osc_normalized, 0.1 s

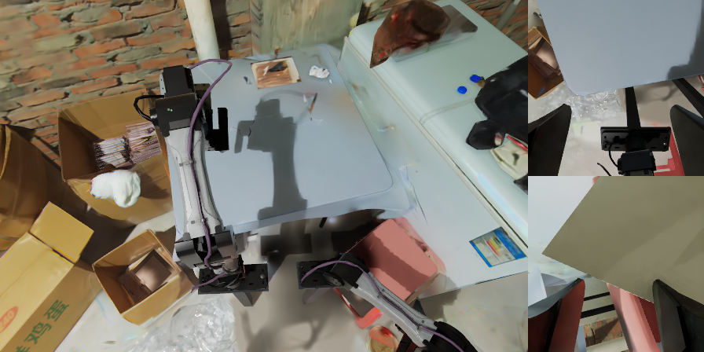R -93 -470 473, 69 -67 -28, -21 19 -96, 61. L 272 193 1010, 47 1 -88, -2 -100 -2, 87. Camera -160 48 1639, 48 -1 -88, -5 -100 -2

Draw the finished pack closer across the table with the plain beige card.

[0.000, 0.000, 0.004, 0.006, 0.001, 0.000, -0.52, 0.000, 0.000, 0.000, 0.000, 0.000, 0.000, -1.00]
